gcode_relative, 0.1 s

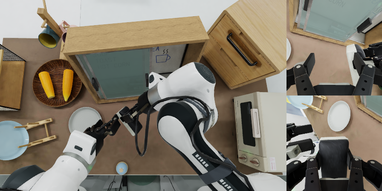R 486 72 281, -30 62 -73, 54 -51 -66, 49. L 470 140 294, 56 -25 -79, 24 -86 45, 76. Camera 472 21 891, 15 -2 -99, 0 -100 2

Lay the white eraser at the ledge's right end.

T1 G91 G1 X1.7 Y-6.0 Z-2.7 A-0.9 B-1.5 C1.1 S9.0
T2 G91 G1 X9.5 Y8.9 Z-3.6 A2.9 B-0.6 C-0.8 S35.0
